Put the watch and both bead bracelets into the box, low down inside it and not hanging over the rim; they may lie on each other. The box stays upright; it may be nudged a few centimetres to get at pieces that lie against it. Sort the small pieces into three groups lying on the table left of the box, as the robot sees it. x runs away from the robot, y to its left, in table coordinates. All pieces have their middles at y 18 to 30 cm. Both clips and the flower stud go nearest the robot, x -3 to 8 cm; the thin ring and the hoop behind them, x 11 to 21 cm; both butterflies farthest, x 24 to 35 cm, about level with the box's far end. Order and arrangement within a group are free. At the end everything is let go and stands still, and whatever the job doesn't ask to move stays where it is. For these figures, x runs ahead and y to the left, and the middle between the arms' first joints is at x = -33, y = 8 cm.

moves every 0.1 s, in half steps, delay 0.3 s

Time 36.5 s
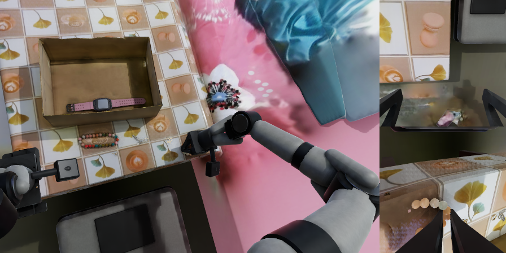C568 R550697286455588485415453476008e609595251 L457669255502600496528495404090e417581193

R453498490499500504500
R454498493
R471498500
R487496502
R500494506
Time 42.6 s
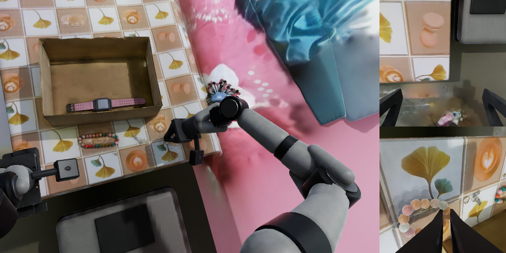C568 R537693294448584483420445476008e606606254 L457669255502600496528495404090e417581193

R497496512
R496498505
hold
hold
hold
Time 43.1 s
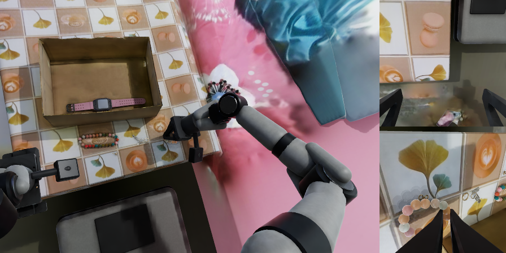C568 R536692295448584483420445476008e605606255 L457669255502600496528495404090e417581193

R521500521496506499500
R541500543492510498500
R551496559494512498500
R527494537498508501500
R524498532496506501500
R536498542492508500500
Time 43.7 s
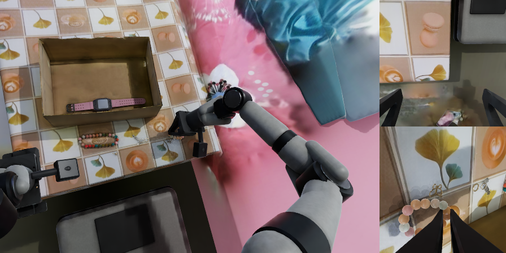C568 R543692303449584483417446483008e603608256 L457669255502600496528495404090e417581193

R549498558494512498500
R526494539496508501500
R521506533496506501500
R528516540494506500500
R540518549496508501500
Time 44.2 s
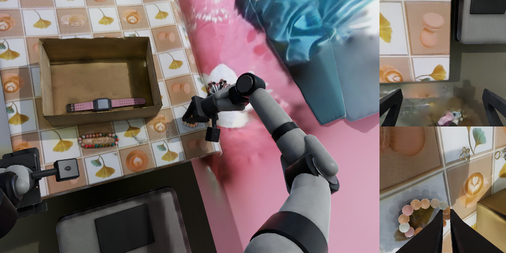C568 R553692314449584484415447493008e598611260 L457669255502600496528495404090e417581193

R515520519495504503500
R488524499496500505500
R480526484492496506500
R488510492496496505500
R476498495498496506500
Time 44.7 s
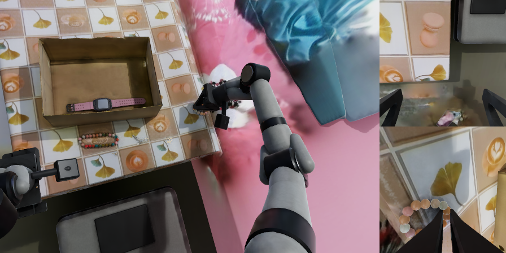C568 R559695321449584485415448498008e590618263 L457669255502600496528495404090e417581193

R461500491498496506500
R444498486498496506500e500496500
R444500484e504490501
R455502484496498501500
R464500489496498499500
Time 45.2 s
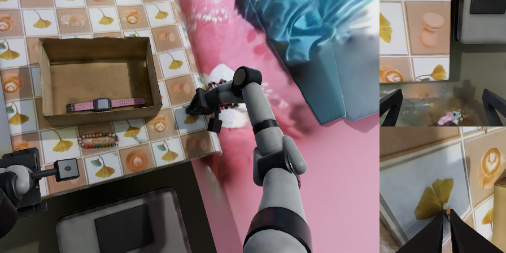C568 R551696318445582482417444498008e588621263 L457669255502600496528495404090e417581193

R459498484494498498500
R452502473490496497500e485474514
R460502472491496495500e490466514
R469496478495498494500
R472496473497498497500
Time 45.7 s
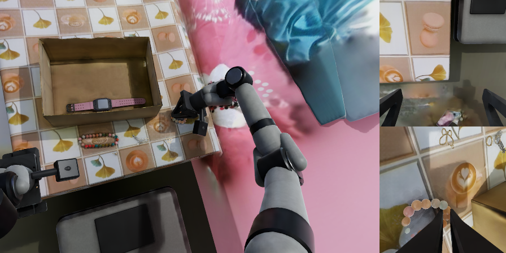C568 R540697312446580475417444500008e588618264 L457669255502600496528495404090e417581193

R484500470
R488500478499500498500
R498496493
R503494505
R503484505
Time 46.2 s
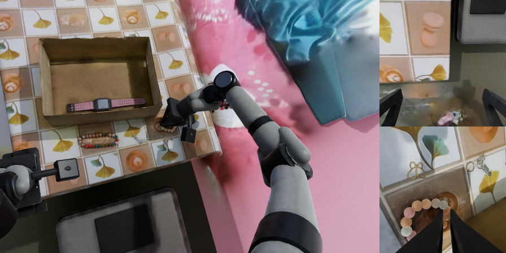C568 R533697305448580471416446501008e588613265 L457669255502600496528495404090e417581193

R504478499
R506482495e508472502
R506490493e506476500
R502492492
R502490494
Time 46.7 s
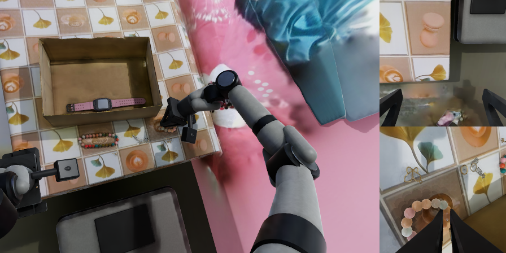C568 R534694305450581471415448501008e590610265 L457669255502600496528495404090e417581193

R500494492
R497496495
hold
hold
hold
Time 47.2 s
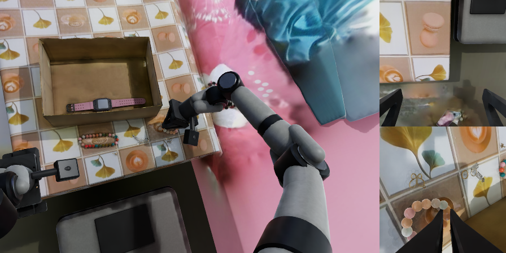C568 R535693303449581471415447501008e592607264 L457669255502600496528495404090e417581193

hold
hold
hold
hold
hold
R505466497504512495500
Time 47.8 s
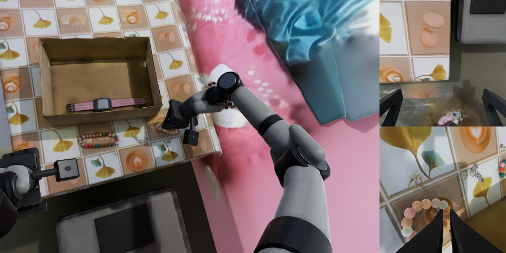C568 R535693303449581471415447501008e594603263 L457669255502600496528495404090e417581193

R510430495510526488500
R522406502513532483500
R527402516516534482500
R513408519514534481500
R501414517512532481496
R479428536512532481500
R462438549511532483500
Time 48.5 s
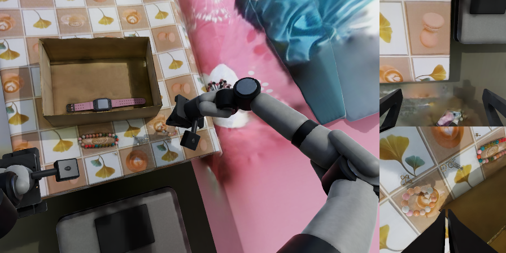C568 R535673303453588492413455521003e604586255 L457669255502600496528495404090e417581193

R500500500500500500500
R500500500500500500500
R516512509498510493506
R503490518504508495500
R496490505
